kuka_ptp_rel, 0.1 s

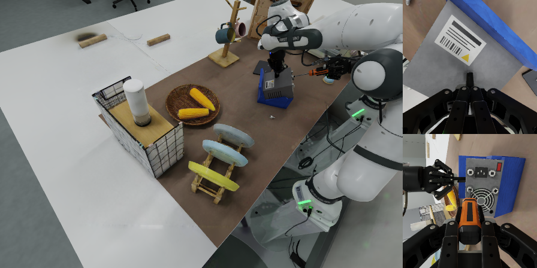R joints -1 -36 63 -144 148 188 -20, 328 -11 211, 75 42 -52, -42 -30 -85, 25. L joints -3 16 -27 -102 -13 105 -91, 484 68 134, -32 -19 -93, 89 -40 -23, 0. Camera 254 958 743, 34 -44 -83, -72 -69 8

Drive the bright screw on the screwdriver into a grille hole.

R: PTP_REL {A1 0.12, A2 0.21, A3 -1.08, A4 0.36, A5 3.42, A6 0.04, A7 2.99}
R: GRIP(0.3)
L: GRIP(0.0)
